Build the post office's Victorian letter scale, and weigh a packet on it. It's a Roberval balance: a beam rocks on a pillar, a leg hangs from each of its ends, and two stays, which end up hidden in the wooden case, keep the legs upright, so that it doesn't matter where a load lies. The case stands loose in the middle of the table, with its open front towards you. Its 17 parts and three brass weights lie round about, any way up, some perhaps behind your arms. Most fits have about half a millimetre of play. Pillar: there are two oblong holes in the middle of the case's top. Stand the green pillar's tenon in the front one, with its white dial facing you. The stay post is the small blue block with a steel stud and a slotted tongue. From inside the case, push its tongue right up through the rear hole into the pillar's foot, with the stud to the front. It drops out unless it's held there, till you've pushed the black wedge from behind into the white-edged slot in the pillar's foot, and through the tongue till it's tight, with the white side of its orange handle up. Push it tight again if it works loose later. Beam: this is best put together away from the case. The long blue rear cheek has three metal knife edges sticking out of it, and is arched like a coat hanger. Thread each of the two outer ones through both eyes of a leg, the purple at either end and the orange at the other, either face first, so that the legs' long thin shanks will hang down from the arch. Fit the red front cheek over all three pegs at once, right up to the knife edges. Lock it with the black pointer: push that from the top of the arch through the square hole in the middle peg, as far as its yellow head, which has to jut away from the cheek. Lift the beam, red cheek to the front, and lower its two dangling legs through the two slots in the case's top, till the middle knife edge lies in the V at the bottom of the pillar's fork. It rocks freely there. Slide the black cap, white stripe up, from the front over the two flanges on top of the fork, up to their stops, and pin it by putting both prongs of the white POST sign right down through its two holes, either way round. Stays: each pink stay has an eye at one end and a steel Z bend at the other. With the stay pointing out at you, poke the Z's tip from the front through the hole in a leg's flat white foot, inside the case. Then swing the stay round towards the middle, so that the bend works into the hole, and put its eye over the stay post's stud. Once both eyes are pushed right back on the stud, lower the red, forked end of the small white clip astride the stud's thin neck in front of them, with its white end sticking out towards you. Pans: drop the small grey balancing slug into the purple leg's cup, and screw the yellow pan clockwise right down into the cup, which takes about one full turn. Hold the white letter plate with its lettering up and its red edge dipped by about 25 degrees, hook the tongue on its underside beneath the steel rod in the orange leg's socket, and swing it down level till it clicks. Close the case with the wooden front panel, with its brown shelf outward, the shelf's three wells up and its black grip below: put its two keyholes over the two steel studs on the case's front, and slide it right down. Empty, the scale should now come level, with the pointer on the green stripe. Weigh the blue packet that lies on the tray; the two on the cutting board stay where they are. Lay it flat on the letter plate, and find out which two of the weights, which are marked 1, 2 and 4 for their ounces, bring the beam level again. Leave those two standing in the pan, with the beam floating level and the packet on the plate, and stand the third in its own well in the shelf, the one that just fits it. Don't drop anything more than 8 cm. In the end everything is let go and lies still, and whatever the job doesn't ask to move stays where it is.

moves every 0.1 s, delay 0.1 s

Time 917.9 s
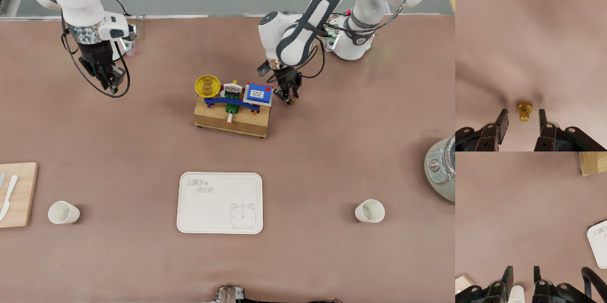C569 R413677368489596476590500457025e358592486 L564755401536586464572499569037e603599444

hold
hold
hold
hold
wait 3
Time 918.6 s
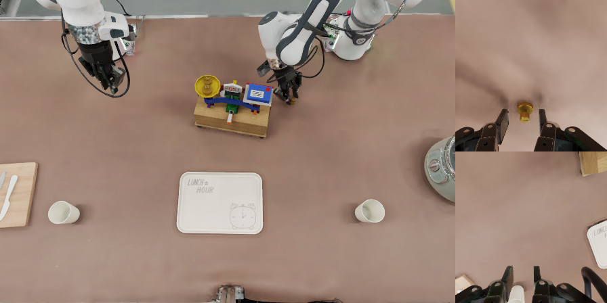C569 R413677368489596476590500457025e358592486 L564755402536586464572499570037e603599444

L500500501500500501463
L500500500500500501463
L501500500501500500464
L501500500501500500479
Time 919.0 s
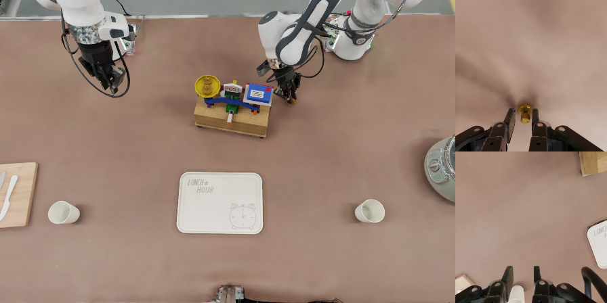C569 R413677368489596476590500457025e358592486 L564755402535586464572500570016e603599444

L502500500501500500489
L502500500501500500489
L502500500501500500489
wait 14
L501500501
L501500501
L501500502
L501494502
L501488502
L500480502500501500490
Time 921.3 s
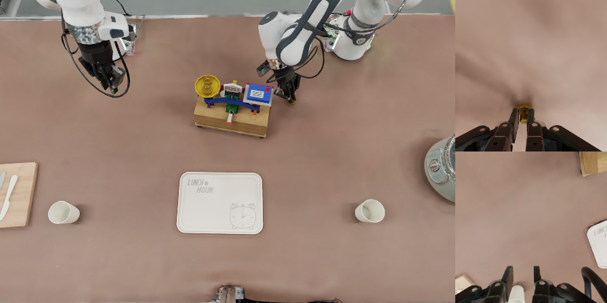C569 R413677368489596476590500457025e358592486 L564755401535586464572499569011e603599444

L499471502
L493457502499506500490
L489446504499511500490
L482437507498517500490
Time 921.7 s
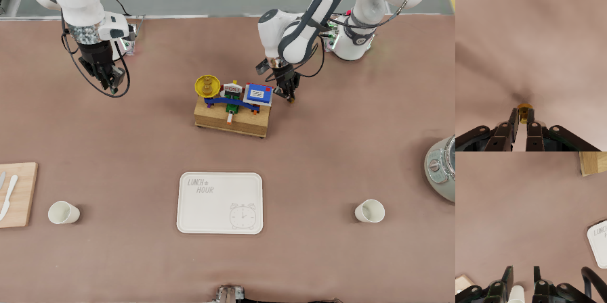C569 R413677368489596476590500457025e358592486 L561751401534587465574498567011e605598447

L478433509497520500490
L475438510497523499490
L473446510497525499490
L471458509497526498490
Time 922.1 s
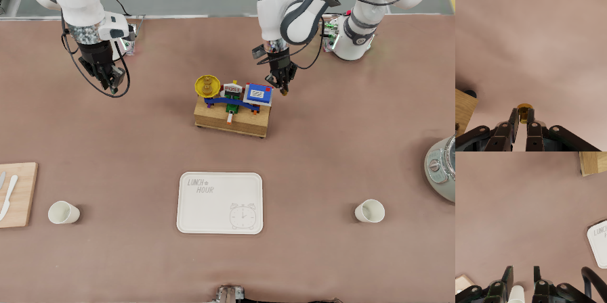C569 R413677368489596476590500457025e358592486 L551735401524588459587500550011e613593458

L468468508498526498490
L462476505499526499490
L456479500499527500490
L450483492498527500490
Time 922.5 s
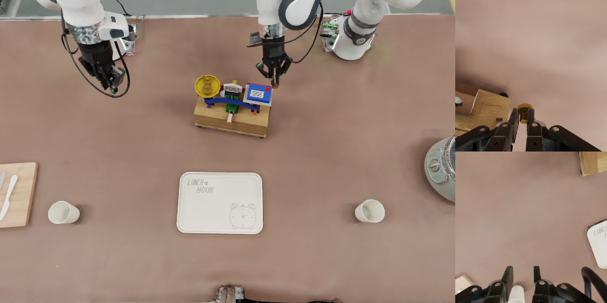C569 R413677368489596476590500457025e358592486 L541727403512588454597500524011e617592463

L446487487498526500490
L448497484498522499490
L450507482499518499490
L458516483500513498490
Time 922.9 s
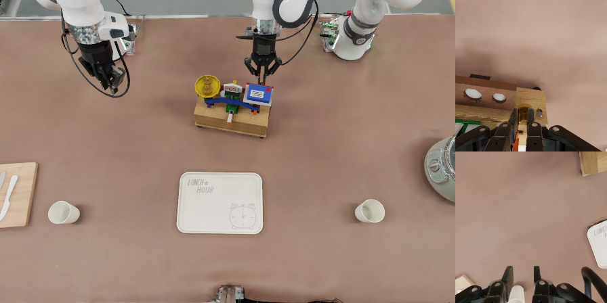C569 R413677368489596476590500457025e358592486 L527723401499587451600501499011e615592461

L465521485501509499490
L474521489500505499490
L482518492
L487511495
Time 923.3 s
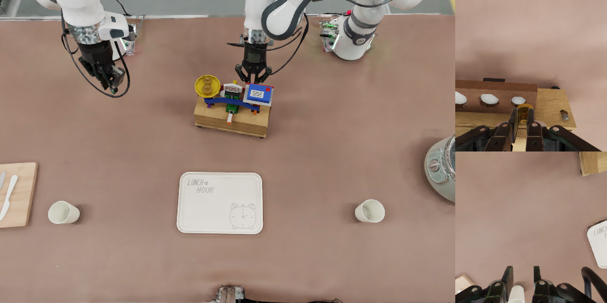C569 R413677368489596476590500457025e358592486 L520729397495588452599500490011e608595454

L489503498
L491498499
L492495499
L492495499
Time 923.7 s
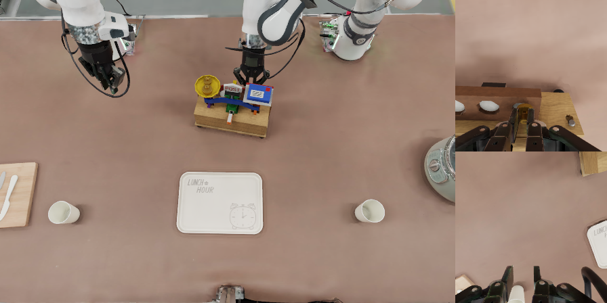C569 R413677368489596476590500457025e358592486 L519732396496588453599499489011e605597451

L493496499
L493496499
L493496500
L493496500
L493496500
L493496500
L493496500
L494497500
L496498500
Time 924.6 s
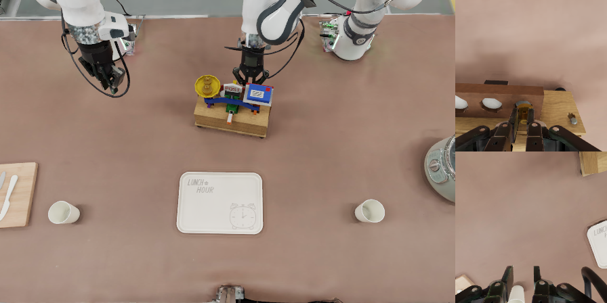C569 R413677368489596476590500457025e358592486 L517731396495588452599500489011e605597451

hold
hold
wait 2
L501503498
L501506497
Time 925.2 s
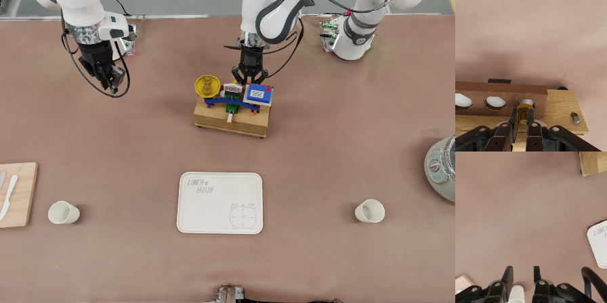C569 R413677368489596476590500457025e358592486 L517731396494587452599500489011e605597451

L501505497
L500504498
L500502498
L501501497
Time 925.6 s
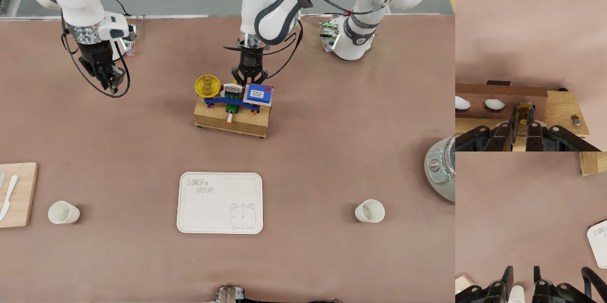C569 R413677368489596476590500457025e358592486 L517732396494587451599500489011e605597450

L501500498
L502500498
L502500498
L502500498
L502500498
L502500498
L501500498
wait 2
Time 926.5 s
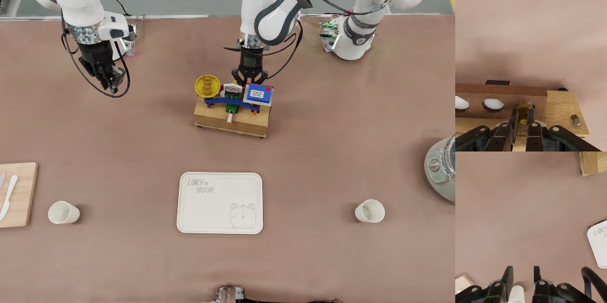C569 R413677368489596476590500457025e358592486 L517732395495587451599500489011e604597450

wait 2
L500502500
L500503500
L500505500
L500506500
L500506501
L499506501
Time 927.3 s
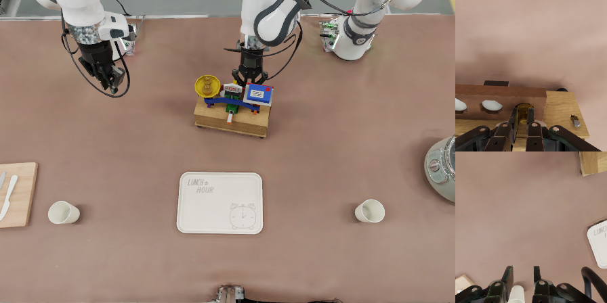C569 R413677368489596476590500457025e358592486 L517733395495587451599500489011e604597450

L499504501
L499503501
L499502501
L499502501
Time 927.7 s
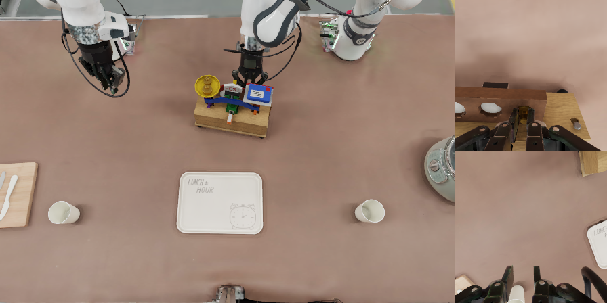C569 R413677368489596476590500457025e358592486 L517734395495587451599500489011e603598449

L499502501
L499502501
L499502501
L499502502
L499502502
L499502502
L499502502
L499502502
L499502502
L500501501
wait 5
L500501501500500500514
L500501501500500500512
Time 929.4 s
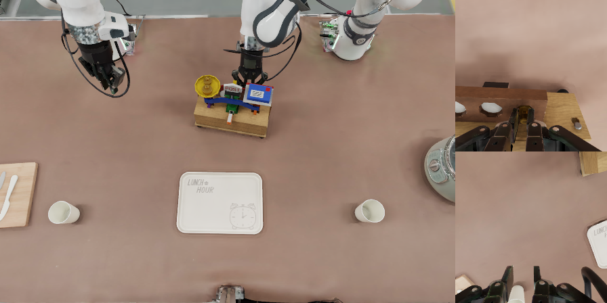C569 R413677368489596476590500457025e358592486 L517734395495587451599500489011e603598449

L500501501500500500512
hold
L501498498
L501498498
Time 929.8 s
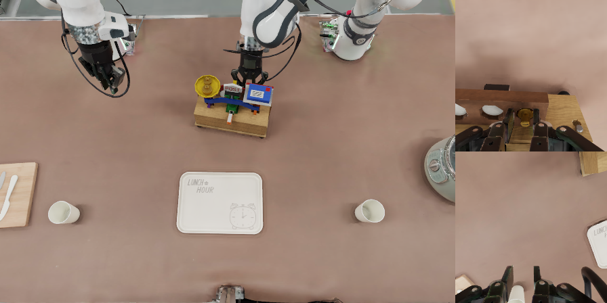C569 R413677368489596476590500457025e358592486 L517735395495587451599500489023e603598449

L501498498
L501498498
L501498498
L501498498
L501498498
L501498498
L501498498
L501498499
L501498499
L501498500
L500498500
L500498500
L501498500
L501498500
L501498500
L501498500
L501498500
L501498500
L501494501
L500489502
L501483505
L501477508
L503468516
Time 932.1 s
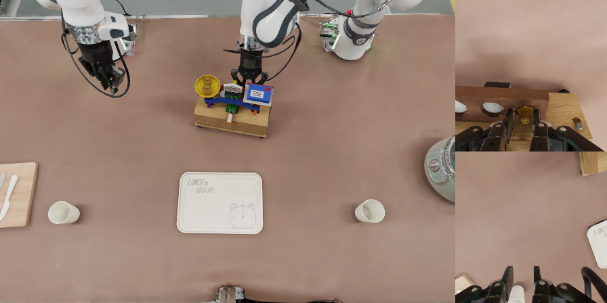C569 R413677368489596476590500457025e358592486 L516733395495587451599500490023e603598449

L505461523
L507452530
L511446536
L513443539
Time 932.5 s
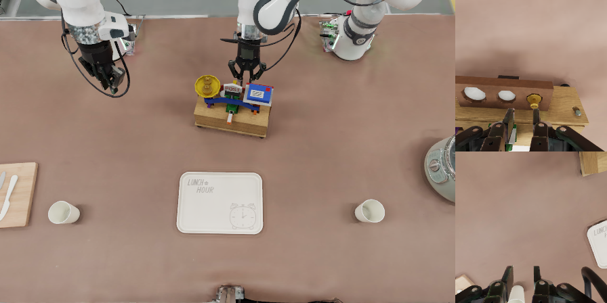C569 R413677368489596476590500457025e358592486 L514724400494587451600501490023e608595455

L515443539
L515449535
L515455532
L514464527
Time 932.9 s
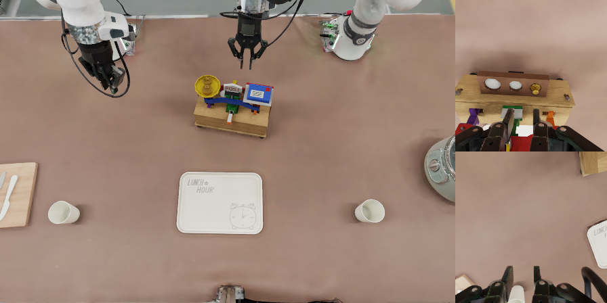C569 R413677368489596476590500457025e358592486 L514708410495586450600501490023e618592466

L513471524
L512479519502501498500
L511485516503501498500
L510491512503501499500
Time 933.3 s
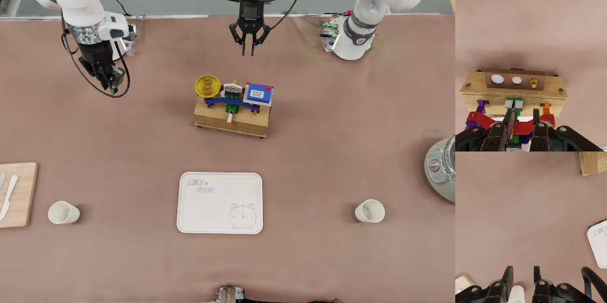C569 R413677368489596476590500457025e358592486 L516699415495586449600500490023e625591471

L508495509503501499500
L508498507503501499500
L508499507503501499500
L508499507503501499500
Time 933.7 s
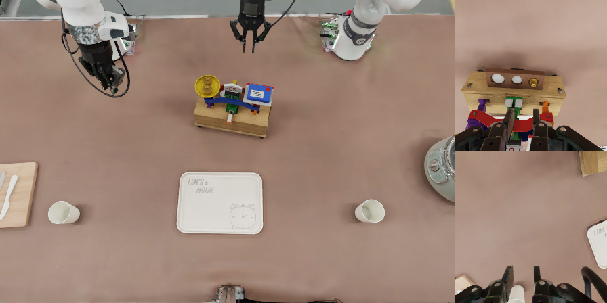C569 R413677368489596476590500457025e358592486 L516697416495586449600501491023e626591472

L508499507503501499500
L508499507502502499500
L508499507502502498500
L507499505
L506499505
L506499505
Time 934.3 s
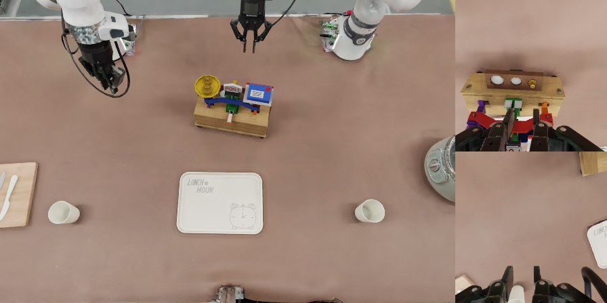C569 R413677368489596476590500457025e358592486 L517697416495586449599500490023e626591473

L506499505
L506499505
L506499505
L506499505
L505499504
L504499503
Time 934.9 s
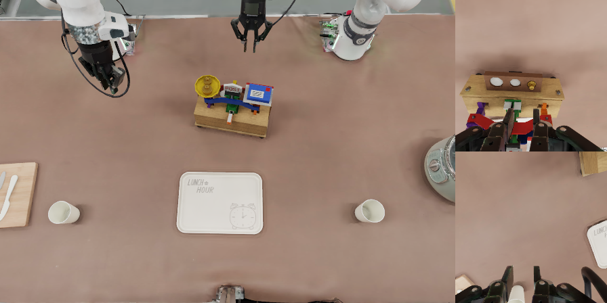C569 R413677368489596476590500457025e358592486 L517697417495587450599499489023e627591473

L502499502
hold
hold
hold
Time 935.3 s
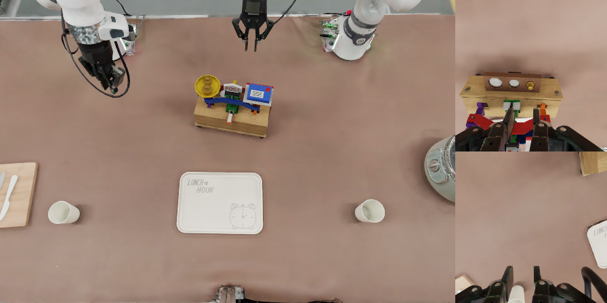C569 R413677368489596476590500457025e358592486 L518697418495587450599499489023e628591474

hold
R500500500500500500540 L500500500501500500540
R500500500500500500540 L500500500501500500540
R500500500500500500540 L500500499500500500540
R500500500500500500533 L500500499500500501534
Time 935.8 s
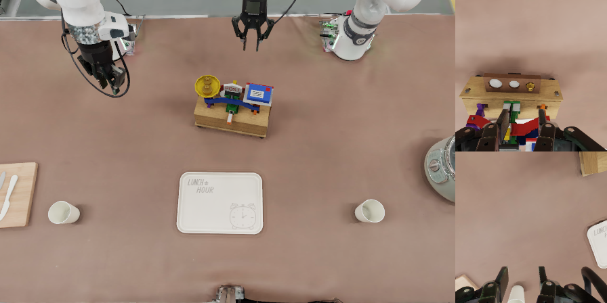C569 R413677368489596476590500457043e358592486 L518697418495587451599499489042e628591474

R500500500500500500521 L500500498500500501522
R500500500500500500509 L500500498500500501509
L499500498
hold
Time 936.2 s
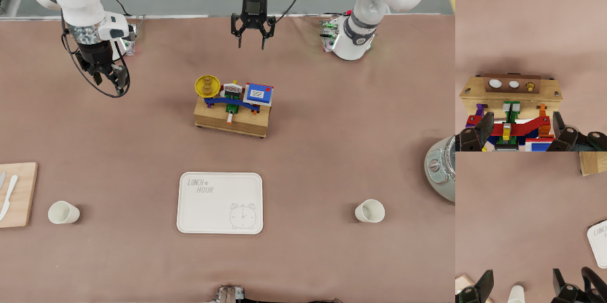C569 R413677368489596476590500457069e358592486 L518697418495587451599499489070e628591474

hold
hold
hold
hold
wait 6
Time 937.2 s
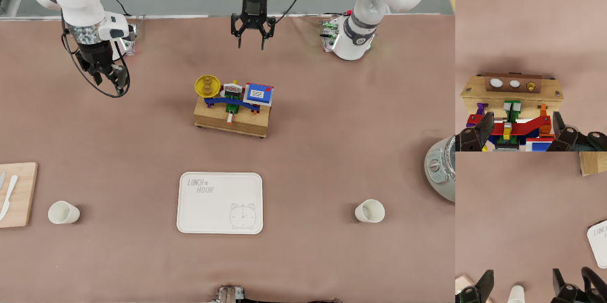C569 R413677368489596476590500457069e358592486 L518697418495587451599500489070e628591474

hold
hold
hold
hold
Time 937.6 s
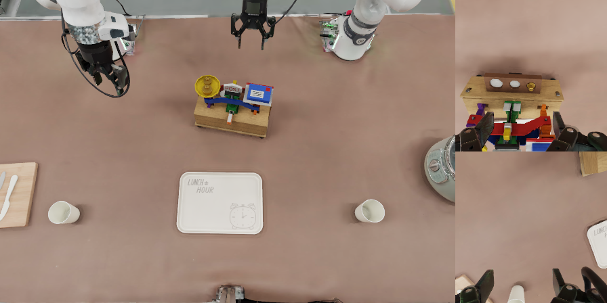C569 R413677368489596476590500457069e358592486 L518697418495587451599500489070e628591474

hold
hold
hold
hold
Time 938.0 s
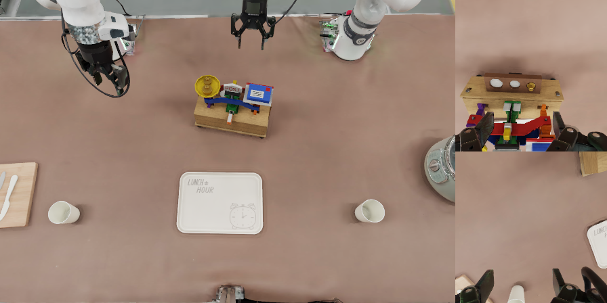C569 R413677368489596476590500457069e358592486 L518697418495587451599500489070e628591474

hold
hold
hold
hold
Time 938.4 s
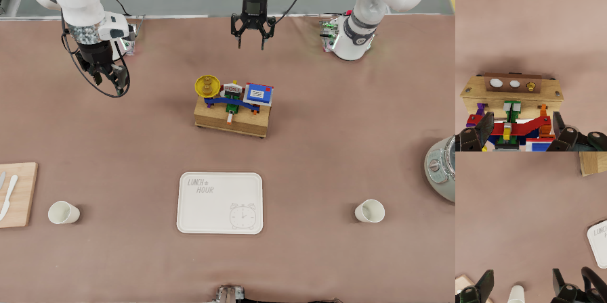C569 R413677368489596476590500457069e358592486 L518697418495587451599500489070e628591474

done
